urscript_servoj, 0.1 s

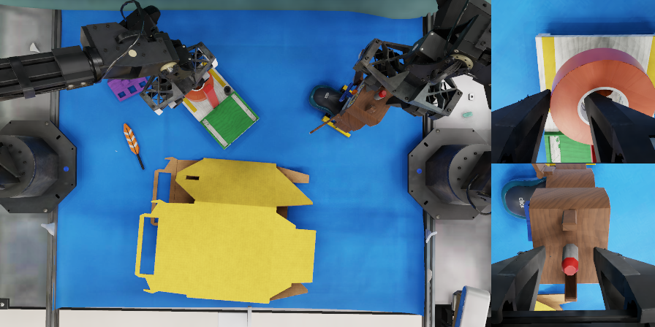R joints -33 -16 30 1 76 89, 140 -243 186, 0 0 -100, -52 -85 0, 36. L joints 26 15 17 0 59 -106, 171 123 65, 0 3 -100, 67 -74 -2, 24. Camera 3 -3 722, 2 0 -100, 2 -100 0
servoj([-0.5716, -0.2800, 0.5184, 0.0195, 1.3300, 1.5485]) # right
rq_move(112) # right
servoj([0.4477, 0.2536, 0.3048, 0.0046, 1.0237, -1.8533]) # left
rq_move(159) # left

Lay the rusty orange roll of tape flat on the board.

servoj([-0.5589, -0.2686, 0.5321, 0.0212, 1.3163, 1.5494]) # right
rq_move(117) # right
rq_move(255) # left
